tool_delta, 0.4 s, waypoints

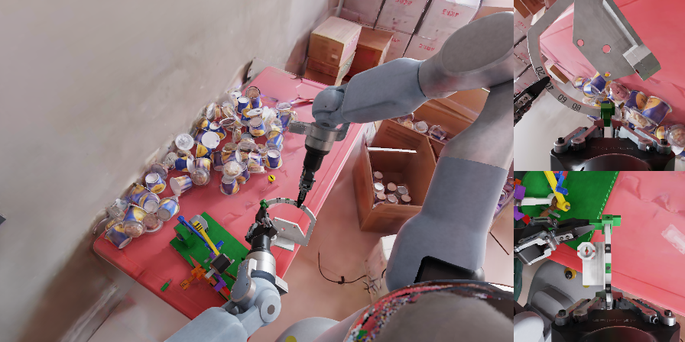R 125 747 440, -21 86 -46, 22 50 84, 8. L 18 756 429, 6 32 95, -78 61 -16, 11. Camera 906, 0 80 60, 100 0 0

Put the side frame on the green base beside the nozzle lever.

R499500500500500500492 L500493501502500508489
